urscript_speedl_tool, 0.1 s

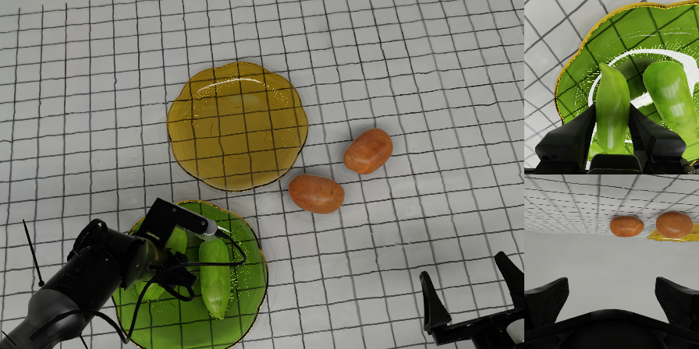R 270 608 65, -22 23 95, -97 5 -24, 100. L -162 720 92, 5 99 9, 90 0 -43, 44. Camera 748, -1 95 32, 100 1 0

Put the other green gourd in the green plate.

speedl(in_tool([0.000, 0.000, 0.000, 0.00, 0.00, 0.00]), a=5) # right
rq_move(0) # right
speedl(in_tool([0.007, 0.003, -0.007, 0.05, 0.08, 0.04]), a=5) # left
rq_move(255) # left
